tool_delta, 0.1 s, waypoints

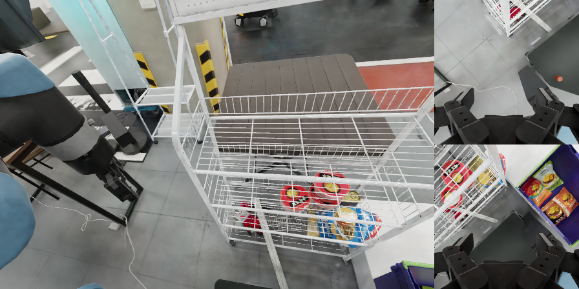R 397 357 83, 1 100 2, 60 1 -80, 85. L -290 356 210, -2 100 0, 66 1 -75, 85. Camera 1400, -14 75 64, 98 19 0

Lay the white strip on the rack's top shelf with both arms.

R487485547500500504500 L506507527502499488500
